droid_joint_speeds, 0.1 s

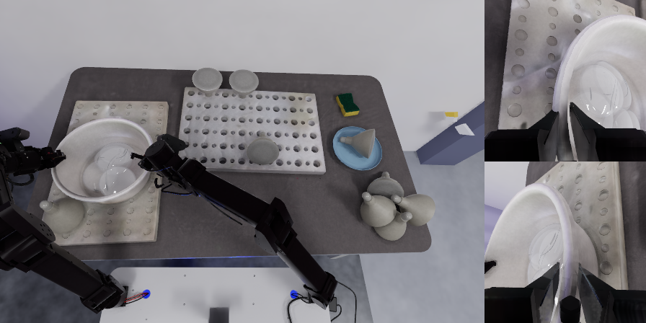R joints 56 139 125 -24 6 63, 390 229 139, 52 60 -61, 2 -72 -69, 19. L joints 40 112 96 -59 35 27, 389 499 138, 52 -30 -80, 4 -93 38, 10. Camera 2 -2 925, 44 -7 -90, -2 -100 7

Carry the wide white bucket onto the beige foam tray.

[0.00, -0.03, -0.25, 0.28, 0.01, -0.01, 1.00, 0.00, -0.02, -0.18, 0.21, 0.01, 0.01, 1.00]
